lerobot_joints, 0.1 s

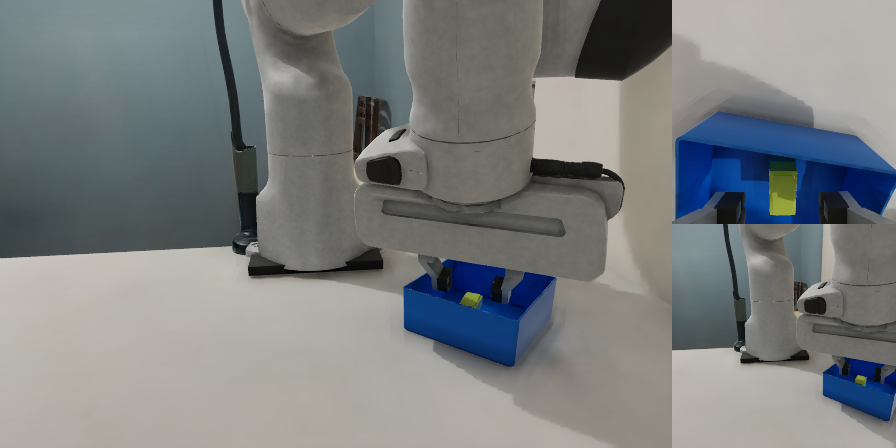R joints -68 -21 109 -166 72 142 48, 224 138 53, -24 14 -96, -53 -85 1, 39. Camera 601 -3 233, -95 5 -30, 6 100 -3
{"j1.pos": -67.8, "j2.pos": -21.0, "j3.pos": 108.5, "j4.pos": -166.0, "j5.pos": 72.4, "j6.pos": 142.4, "j7.pos": 48.3, "grip.pos": 50}

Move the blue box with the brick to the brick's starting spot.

{"j1.pos": -58.4, "j2.pos": -16.2, "j3.pos": 98.3, "j4.pos": -167.5, "j5.pos": 67.1, "j6.pos": 143.1, "j7.pos": 54.9, "grip.pos": 49}
